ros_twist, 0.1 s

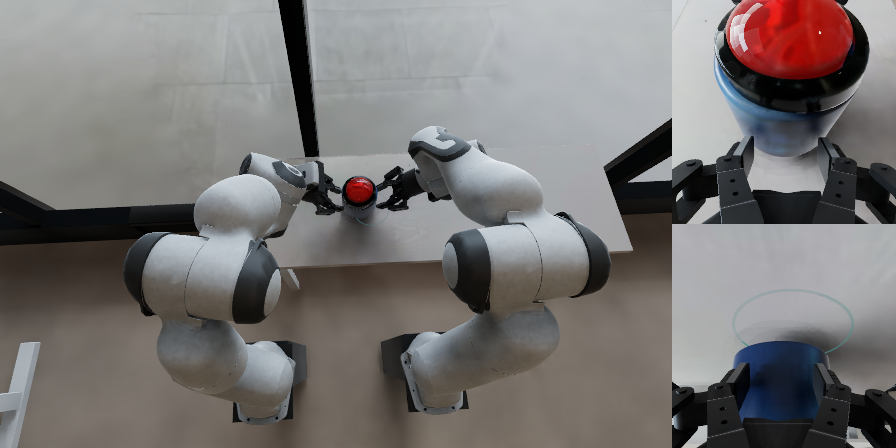R 471 -129 62, 0 70 -72, -100 0 0, 50. L 471 4 60, 1 -70 -71, -100 -1 0, 50. Camera 18 27 1064, 35 -1 -94, -5 -100 -1

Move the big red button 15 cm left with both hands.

right_twist: {linear: {x: 0.002, y: 0.064, z: -0.016}, angular: {x: 0.00, y: 0.00, z: 0.00}}
right_gripper: {position: 0.050}
left_twist: {linear: {x: -0.001, y: 0.064, z: -0.017}, angular: {x: 0.00, y: 0.00, z: 0.00}}
left_gripper: {position: 0.050}
